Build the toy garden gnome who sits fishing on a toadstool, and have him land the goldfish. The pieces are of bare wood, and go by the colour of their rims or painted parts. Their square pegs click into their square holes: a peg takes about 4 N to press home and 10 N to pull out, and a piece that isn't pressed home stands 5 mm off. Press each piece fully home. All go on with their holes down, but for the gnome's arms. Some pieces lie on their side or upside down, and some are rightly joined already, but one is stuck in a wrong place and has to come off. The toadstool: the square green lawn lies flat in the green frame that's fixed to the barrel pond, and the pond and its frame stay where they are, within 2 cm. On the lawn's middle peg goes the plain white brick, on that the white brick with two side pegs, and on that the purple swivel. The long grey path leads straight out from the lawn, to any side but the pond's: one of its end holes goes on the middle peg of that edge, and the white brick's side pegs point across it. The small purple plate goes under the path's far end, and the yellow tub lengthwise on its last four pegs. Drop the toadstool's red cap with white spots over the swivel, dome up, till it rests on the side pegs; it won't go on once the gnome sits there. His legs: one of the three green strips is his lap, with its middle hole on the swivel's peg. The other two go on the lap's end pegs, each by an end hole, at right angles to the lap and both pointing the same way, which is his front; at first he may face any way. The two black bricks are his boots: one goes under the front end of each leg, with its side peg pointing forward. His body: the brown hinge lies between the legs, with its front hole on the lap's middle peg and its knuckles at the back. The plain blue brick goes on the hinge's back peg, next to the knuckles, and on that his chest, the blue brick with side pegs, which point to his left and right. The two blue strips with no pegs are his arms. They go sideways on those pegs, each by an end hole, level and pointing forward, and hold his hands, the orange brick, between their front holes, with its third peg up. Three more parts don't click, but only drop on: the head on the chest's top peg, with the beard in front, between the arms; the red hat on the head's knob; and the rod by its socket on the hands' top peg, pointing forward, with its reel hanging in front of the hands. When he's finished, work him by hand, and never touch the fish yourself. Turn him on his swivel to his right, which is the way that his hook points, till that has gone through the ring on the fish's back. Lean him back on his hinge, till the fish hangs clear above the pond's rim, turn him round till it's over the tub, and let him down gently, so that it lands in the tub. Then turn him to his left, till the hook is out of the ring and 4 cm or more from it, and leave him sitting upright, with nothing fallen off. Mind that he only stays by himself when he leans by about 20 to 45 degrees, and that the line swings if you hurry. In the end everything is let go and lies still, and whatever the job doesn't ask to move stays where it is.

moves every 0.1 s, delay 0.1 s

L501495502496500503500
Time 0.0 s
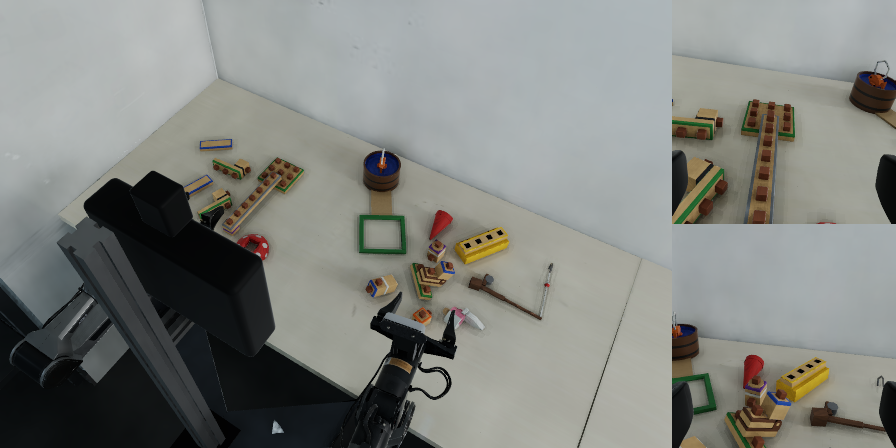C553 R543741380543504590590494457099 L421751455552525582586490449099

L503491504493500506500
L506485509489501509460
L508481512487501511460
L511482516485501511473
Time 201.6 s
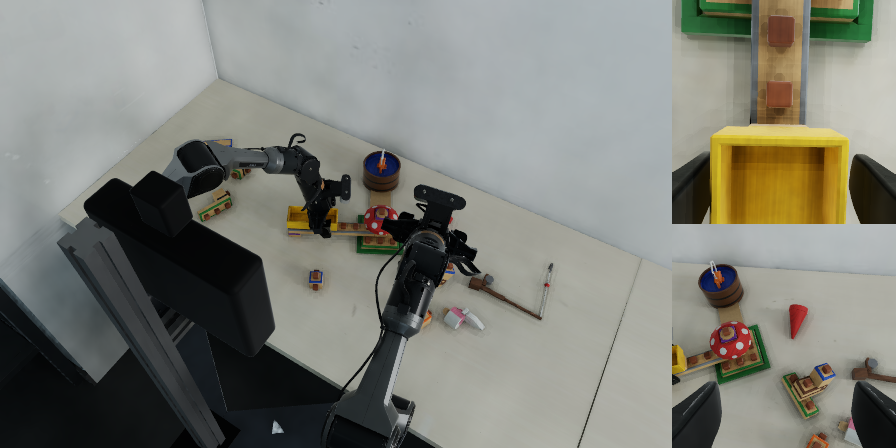C553 R542705400522562575593510464069 L493786465524597498494499400070

R509520515493509511500 L494474503
R510525518491511513488 L490464502500498499500
R511526516491512511488 L488458502500497498500
R509523513492511509494 L486457503501496498500
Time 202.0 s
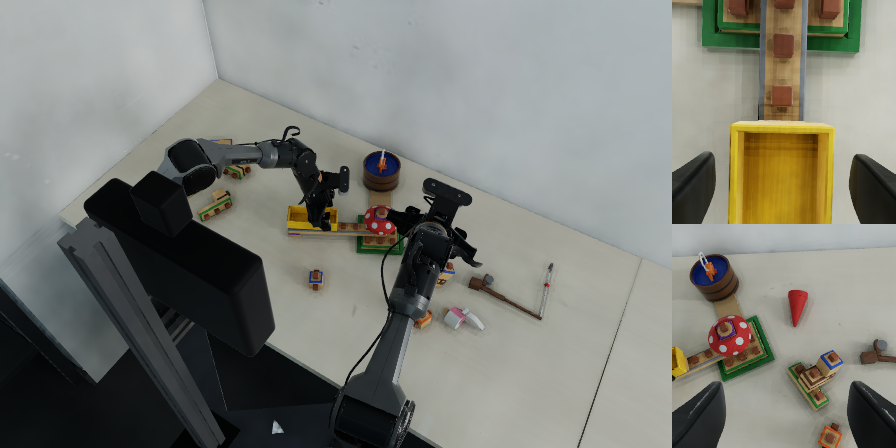C553 R544711405520570569588518455061 L493778465527596499494501400070

R509523512492511508500 L485456503502493495500
R509522512492512508500 L485456504502490493500
R509523512492512508500 L484457503502488491500
R509525512492513507500 L482461502502487491500
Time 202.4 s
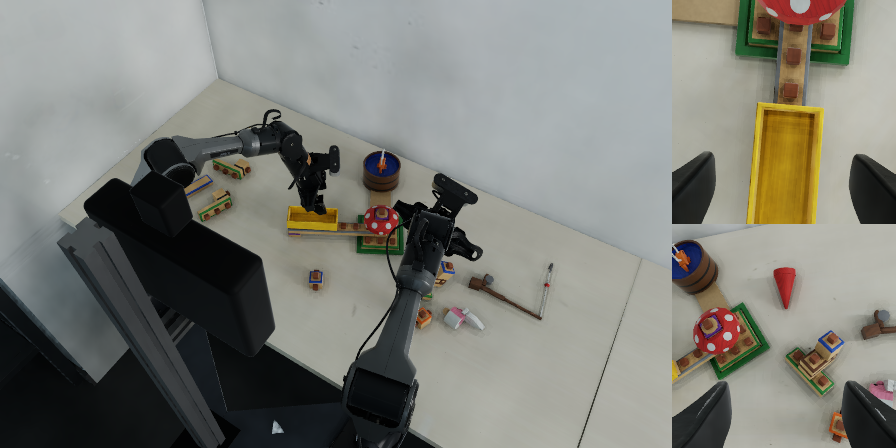C553 R547719410520578559579522443058 L490762466535594505502504400070

R508526512491513507500 L481462501502487490500
R508525511492513506500 L484464501502488490500
R508527511491513506500 L483464501502488488500
R508529511491514505500 L482463501502487487500
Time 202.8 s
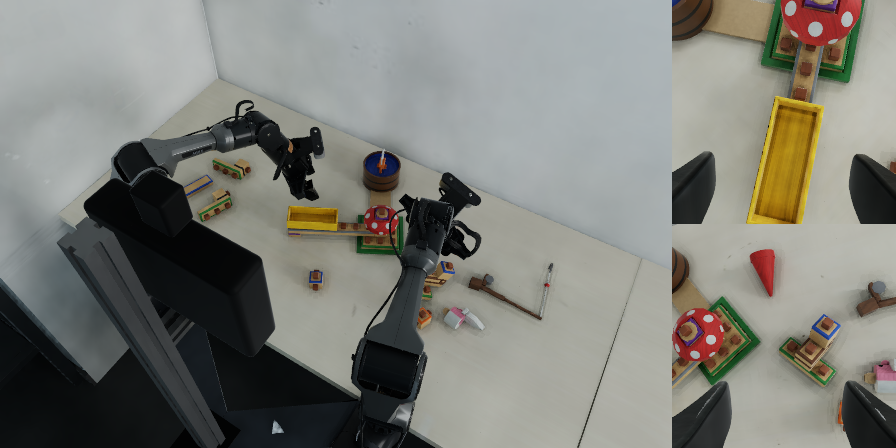C553 R549728415521585549568523431058 L484748466544589513515507401070

R507527510492513504500 L484468500502488488500
R507529509492514503500 L483467499501488487500
R507531510491516503500 L481466497501487486500
R506527508492514502500 L482471498501489487500
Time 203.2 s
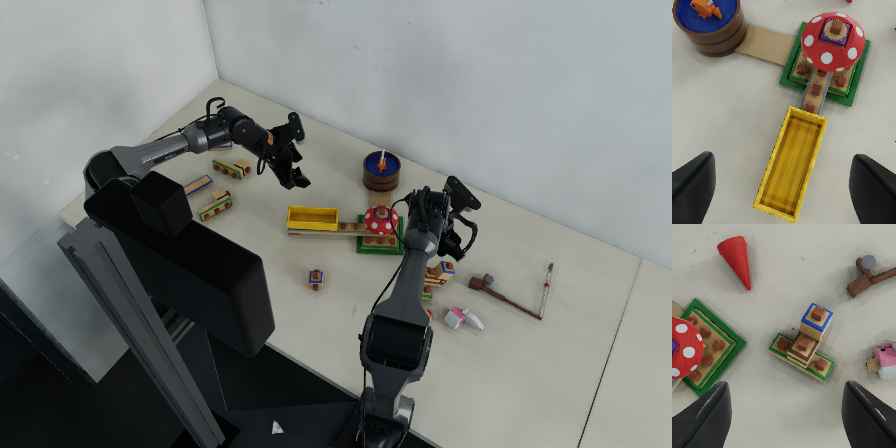C553 R550738419522590537555520419058 L479736466554581522528508404070

R507531508492515502500 L482471497501488486500
R507535508491516501500 L479470496501488485500
R506530507492514500500 L482474496500489487500
R506532506492514499500 L481474495500490486500
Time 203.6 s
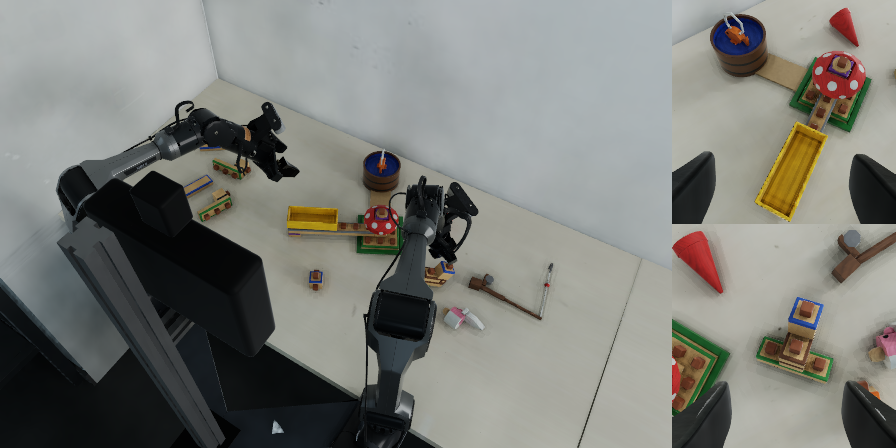C553 R552749423524594525540513409058 L472726465563571531540505408070

R506534506492515498500 L480475494500490485500
R506532505493514498500 L481478495500490486500
R506532504494513498500 L483479494500491487500
R506529503495510497500 L484482495499492488500
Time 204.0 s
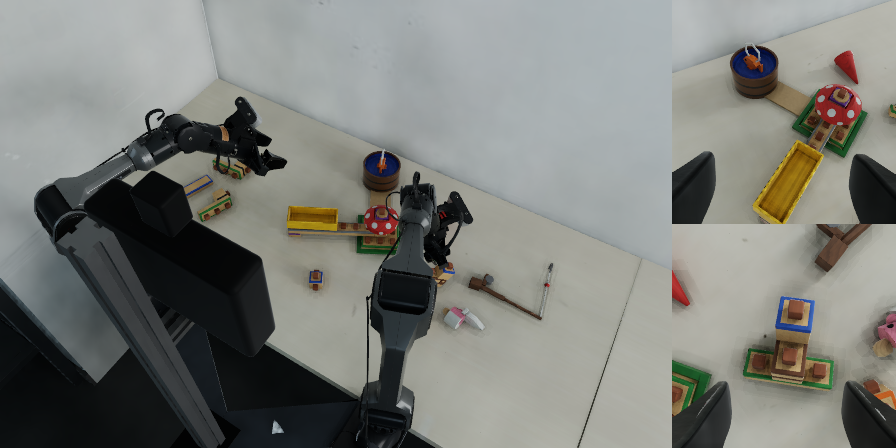C553 R553760425528595512525505403058 L466717462569561539549500413070

R506525503496508497500 L485485496500493490500
R505521503497507497500 L487488497500494491500
R505517503498505497500 L490490498499495492500
R504509502499503498500 L494494500499496495500
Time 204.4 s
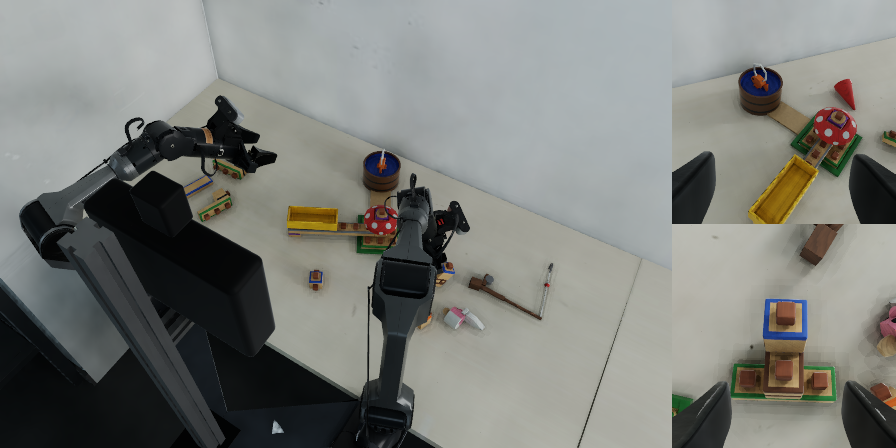C553 R554769426530595504516500401058 L461712460573553544555495416070

R504506502 L498498501499498497500
R505505501
R505507501 L500501502
R506508500
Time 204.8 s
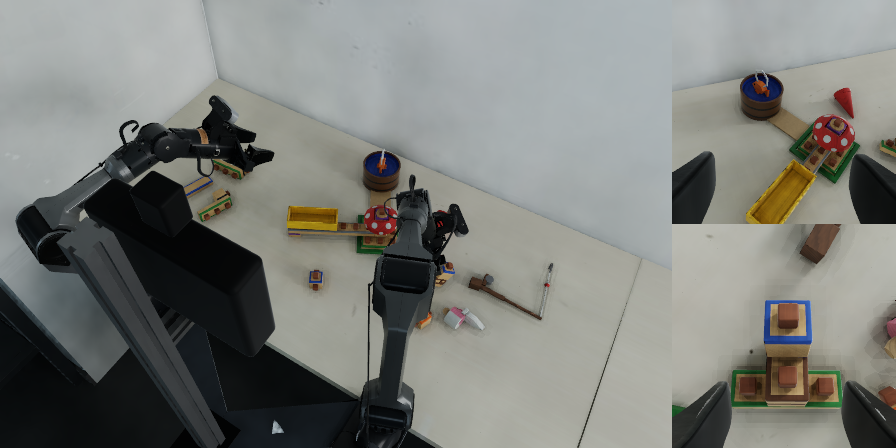C553 R554772427530595504514499401058 L460711460573551546556493417070

R506509498
R507510496499501498500
R507508496
R506505495
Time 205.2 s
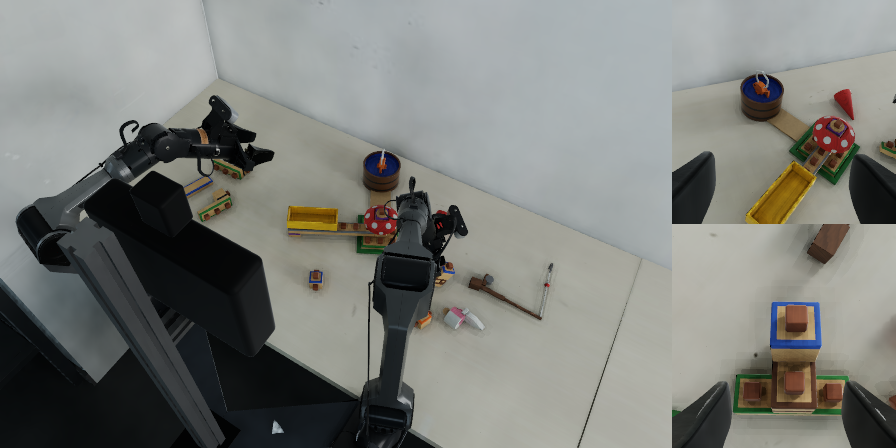C553 R555775428531595504514500401058 L460711460573550546556493418070

R506502496
R505502495
R505501496
R505501495
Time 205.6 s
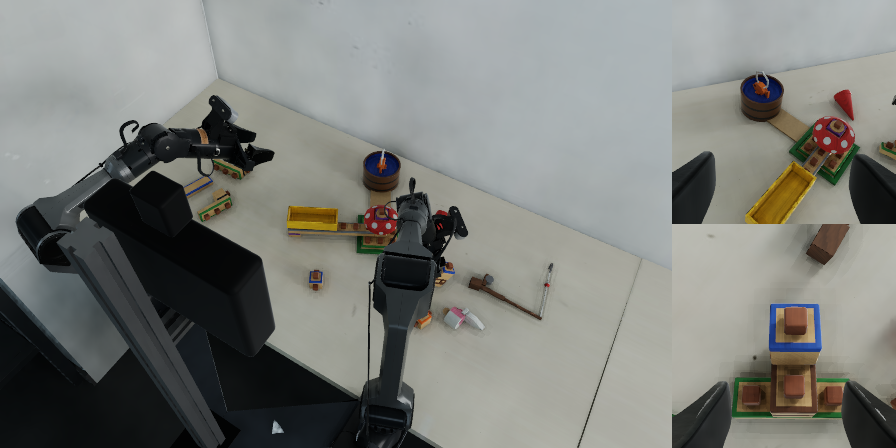C553 R555775428531595504514500401058 L460711460573550546556493418070

R504501496
R503500497
R501499499
hold
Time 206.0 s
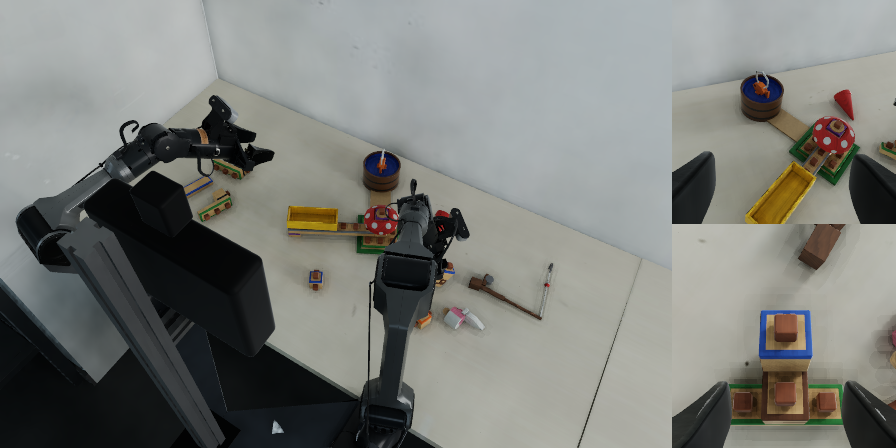C553 R556776426532595503514499401058 L460711460573550546556493418070

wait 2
R503507501
R505515502
R508522502
R508526502
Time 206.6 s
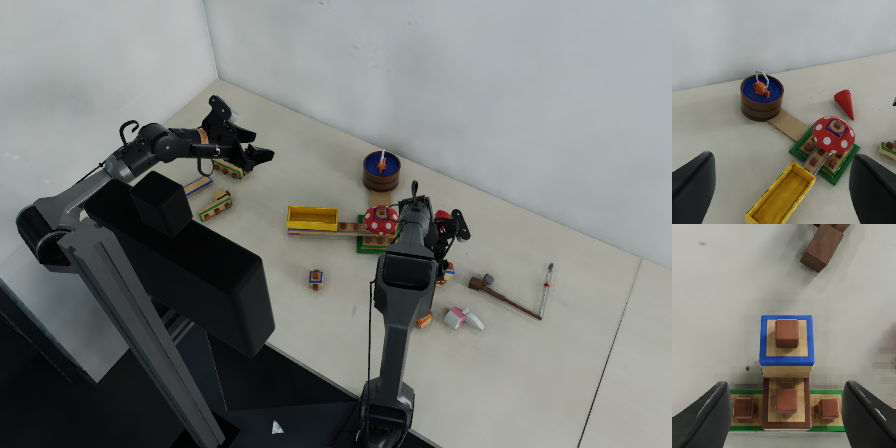C553 R557778427532595504514499401058 L460711460573550546556493418070

R508525502
R507523502
R506521501
R506520501
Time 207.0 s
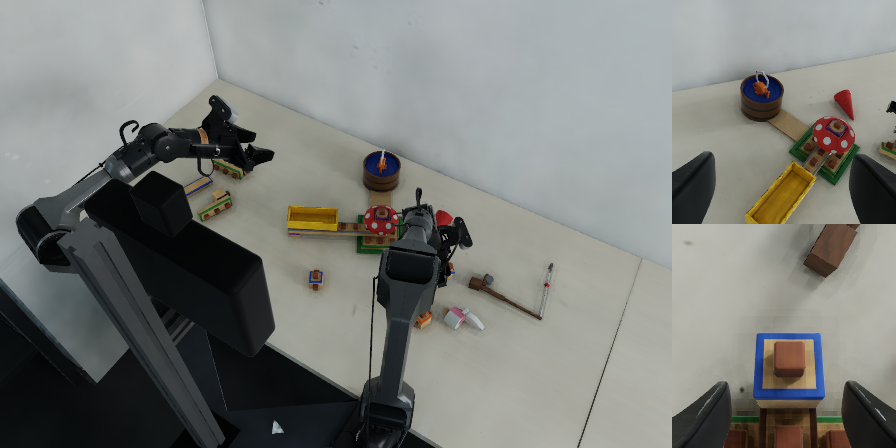C553 R560785427532595504514499401058 L460711460573550546556493418070

R504515500
R503511500
R501506500500500500460
R501504500499500500460
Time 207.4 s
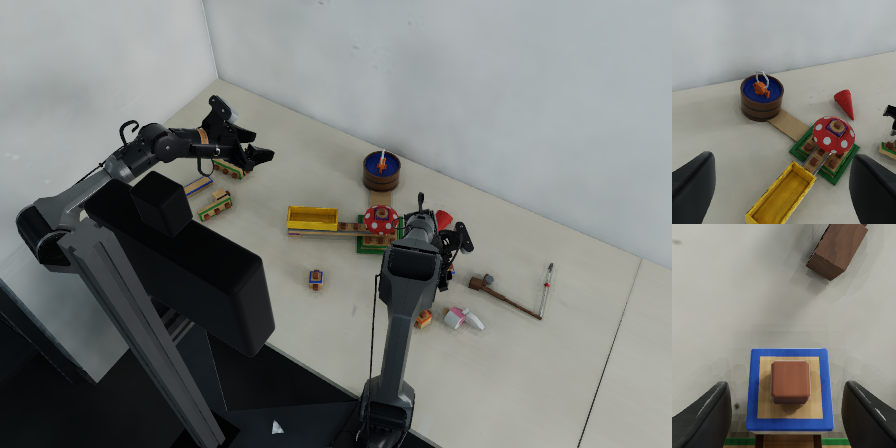C553 R561789427532595504514499401051 L460711460573550546556493418070

R500504499499500500460
R500503499499500500470
R500503499499500500470
R500503499499500500470
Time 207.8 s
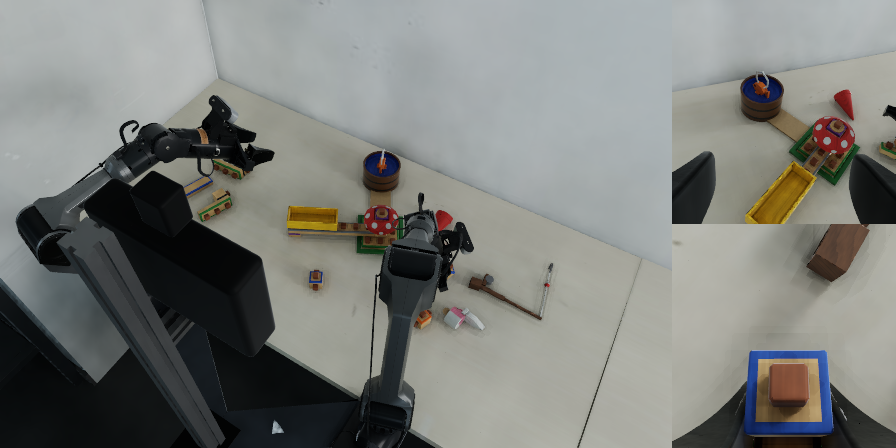C553 R561789428532595504514500401031 L460711460573550546556493418070

R500498499
R500493500
R500483500
R500473500
R499475501
R499481502
R499488502
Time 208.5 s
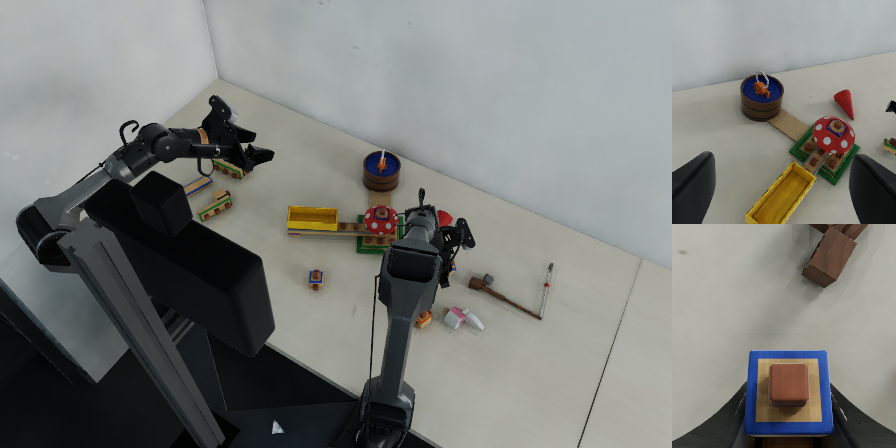C553 R562785427533594503514498401031 L460711460573550546556493418070

R499491501
R499491501
R499491502
R499492502
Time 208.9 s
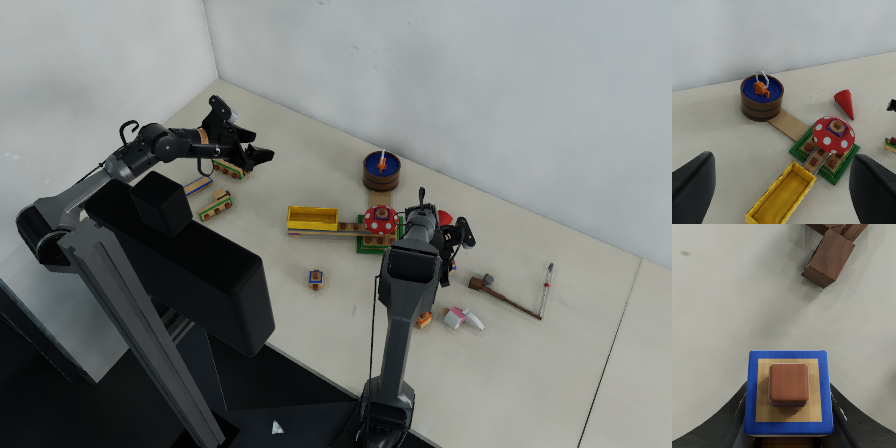C553 R561784427532595503514498401031 L460711460573550546556493418070

R500495501
R500497500
hold
hold
